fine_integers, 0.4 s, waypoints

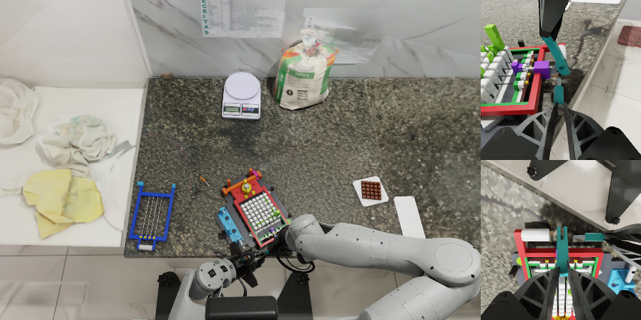R 333 -146 86, 27 14 -95, -48 88 0, 13. L 297 -91 32, 42 -71 -56, -88 -47 -6, 10. Camera 8 12 1236, 47 -2 -88, -2 -100 2
33307,-14556,8605,-7043,27502,1069,1263,29672,-9052,3165,20775,-12854,11491,1033

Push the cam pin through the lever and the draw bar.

33910,-14366,7805,-6887,27490,1108,0,29649,-9051,3269,20630,-12754,11648,0
